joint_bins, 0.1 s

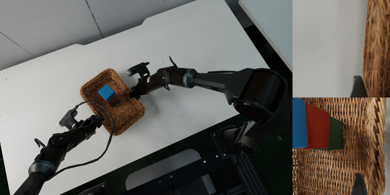R joints 34 114 -66 38 24 -13, 343 -15 99, 21 48 -85, 25 -87 -43, 51. L joints -10 93 -33 -53 21 18, 278 195 93, 27 -35 -90, 27 -87 42, 52. Camera 146 20 768, 22 -9 -97, -39 -92 0

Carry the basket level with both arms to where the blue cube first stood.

129 132 126 131 126 125 131 127 133 128 116 126 140 131
